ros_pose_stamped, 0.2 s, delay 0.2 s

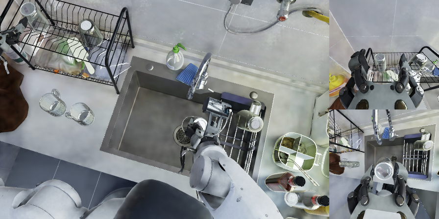R 397 17 345, 56 36 -74, 24 -93 -27, 54. L 404 681 410, 98 21 -2, 21 -98 0, 86. Camera 185 19 1173, 23 13 -96, 49 -87 0
right_pose: {position: {x: 0.3974, y: 0.0172, z: 0.3446}, orientation: {x: -0.931, y: -0.070, z: -0.316, w: 0.167}}
right_gripper: {position: 0.0541}
left_pose: {position: {x: 0.4044, y: 0.6814, z: 0.4099}, orientation: {x: -0.711, y: -0.074, z: -0.695, w: 0.074}}
left_gripper: {position: 0.0858}

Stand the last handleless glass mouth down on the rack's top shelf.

right_pose: {position: {x: 0.3964, y: 0.0171, z: 0.3446}, orientation: {x: -0.932, y: -0.070, z: -0.315, w: 0.168}}
right_gripper: {position: 0.0137}
left_pose: {position: {x: 0.4194, y: 0.6579, z: 0.4225}, orientation: {x: -0.710, y: -0.039, z: -0.700, w: 0.068}}
left_gripper: {position: 0.0868}
